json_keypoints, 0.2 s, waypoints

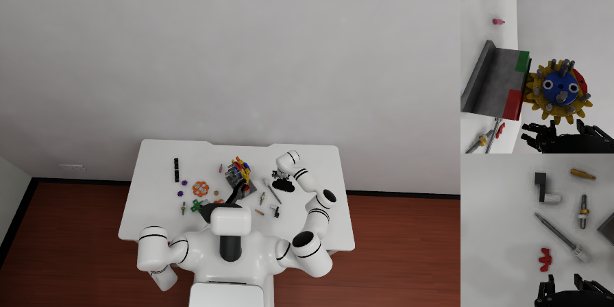R 444 -230 96, 21 -3 -98, 24 97 2, 37. L 363 -45 184, 84 -53 -7, 15 11 98, 41. Camera -157 -18 1373, 50 3 -87, 4 -100 -2
{"right": {"points": [419.1, -225.8, 213.7, 437.0, -257.3, 95.8, 450.9, -201.8, 96.9]}, "left": {"points": [262.0, 19.3, 192.8, 367.8, -41.4, 214.4, 358.7, -47.9, 154.2]}}

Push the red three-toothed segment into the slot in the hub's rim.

{"right": {"points": [418.1, -238.4, 192.2, 432.4, -271.1, 74.1, 448.6, -216.3, 74.7]}, "left": {"points": [262.4, 20.1, 191.9, 368.1, -40.5, 213.1, 358.8, -47.5, 154.0]}}
